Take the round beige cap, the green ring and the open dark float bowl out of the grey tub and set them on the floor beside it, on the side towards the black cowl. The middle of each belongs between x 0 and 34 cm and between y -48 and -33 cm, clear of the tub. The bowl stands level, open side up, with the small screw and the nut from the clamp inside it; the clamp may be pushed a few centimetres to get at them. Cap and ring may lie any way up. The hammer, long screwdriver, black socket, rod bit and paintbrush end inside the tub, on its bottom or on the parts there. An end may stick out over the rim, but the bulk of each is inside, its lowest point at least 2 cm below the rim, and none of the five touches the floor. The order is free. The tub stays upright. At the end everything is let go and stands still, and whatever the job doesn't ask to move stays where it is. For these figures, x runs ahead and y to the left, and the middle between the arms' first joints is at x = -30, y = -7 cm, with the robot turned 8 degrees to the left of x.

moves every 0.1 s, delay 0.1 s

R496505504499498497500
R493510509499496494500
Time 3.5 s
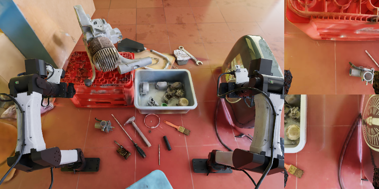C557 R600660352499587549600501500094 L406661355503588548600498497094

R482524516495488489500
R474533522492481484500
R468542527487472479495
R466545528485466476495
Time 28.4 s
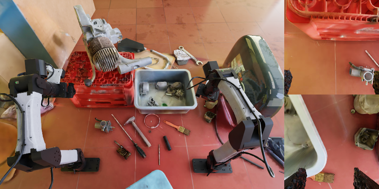C557 R578691363502599516593504464052 L406661355503588548600498497094

R427508509489484501489
R427513511490484501492
R432529510489486500490
R437541511489486499494
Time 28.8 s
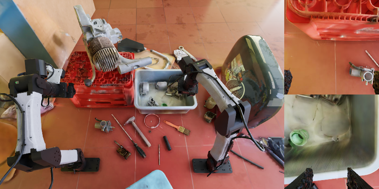C557 R553693370497599510599504485038 L406661355503588548600498497094

R455552506489489498494
R469555504490491498500
R484544500493494498500
R493537497494496498500
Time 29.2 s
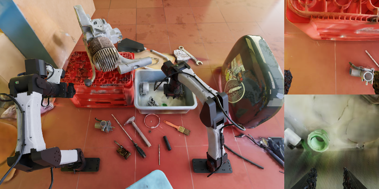C557 R539707373498600500600502497031 L406661355503588548600498497094

R497527495495497498500
R497519496496498498500
R496514497497499498500
R497513497497499498500
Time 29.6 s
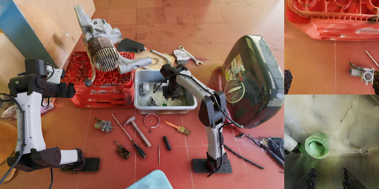C557 R539712373498600499600502499031 L406661355503588548600498497094

R497513496496499498500
R498513495496499498500
R498512495496499498500
R499507496497499498500
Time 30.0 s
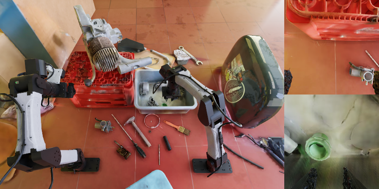C557 R538714373499600497600501500031 L406661355503588548600498497094

R500503498
hold
R501498499
R501497499
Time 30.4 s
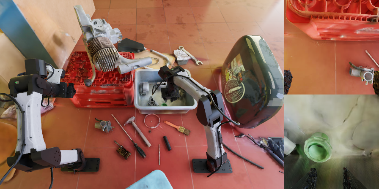C557 R538716372500600495600500500031 L406661355503588548600498497094

R501497499
R501498499
R501498499
R500498500
R500498501
R500498501
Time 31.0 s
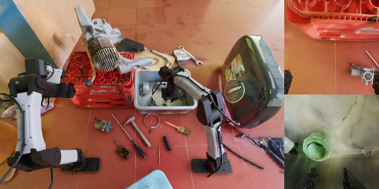C557 R538716371500600495600500500031 L406661355503588548600498497094

hold
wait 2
R498507502501501501500
R497514504502501502500
R497524504
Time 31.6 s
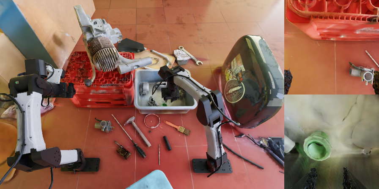C557 R538716372500600495600500500031 L406661355503588548600498497094

R497532503
R497532503
R496530503502500501500
R497525503
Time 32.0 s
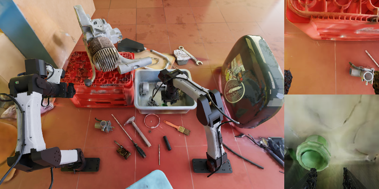C557 R538723371500600494600500500031 L406661355503588548600498497094

R497521502
R498515501
R498511501501501501500
R498509501
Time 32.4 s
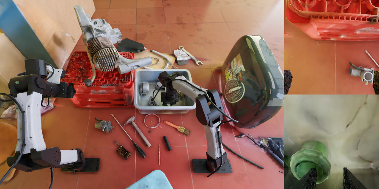C557 R538727371500600495600500500031 L406661355503588548600498497094

R498508501
R498508500
R498508500
R499507500500500500469
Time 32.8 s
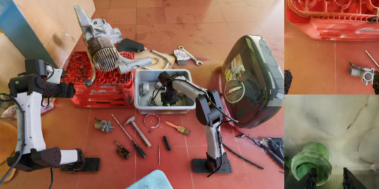C557 R538727371500600495600500500031 L406661355503588548600498497094

R499505500500500500469
R499503500500500500488
R500502500500500500489
R500502500500500500489
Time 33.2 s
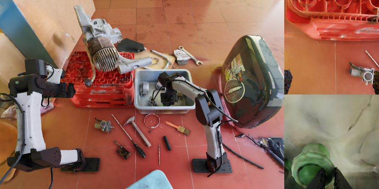C557 R538728371500600495600500501012 L406661355503588548600498497094

R500502500
R500502500
R500502500
R500502499
R501502499
R501502499
R501502499
R501502499
R501502499
R501502499
R501502498
R501502499
R501502499
R502493497
R503485495498500499490
R502465496502500501490
R502445498505500503490
R507420502511499506490
R511397508518499510490
R527389514522499510490
R542394517522498509490
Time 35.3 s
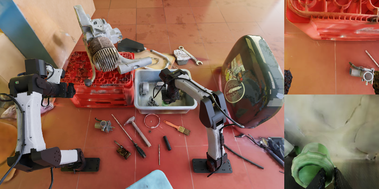C557 R538715372495600502600505502012 L406661355503588548600498497094

R563417522516499503490
R574436524510498498490
R578454526507497495490
R580465526506496494490
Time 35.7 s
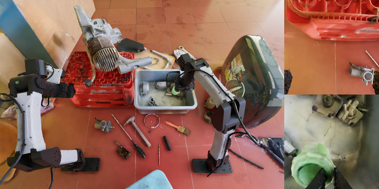C557 R555694380491598518600509500012 L406661355503588548600498497094

R580480526504496493490
R580490528503496492490
R577501527501497492490
R575508525500497492490
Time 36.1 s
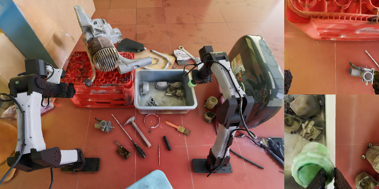C557 R580692390495598521600505499012 L406661355503588548600498497094

R566523520494497494490
R559535517490498495490
R545547513487498497490
R534554508485498498490
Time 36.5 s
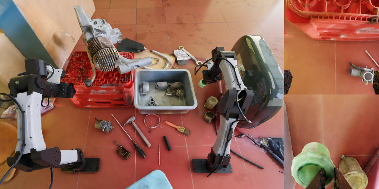C557 R599705398498599512600502498012 L406661355503588548600498497094

R522548503488498498490
R516540501492498498490
R512523500497499498490
R512514501500500498490
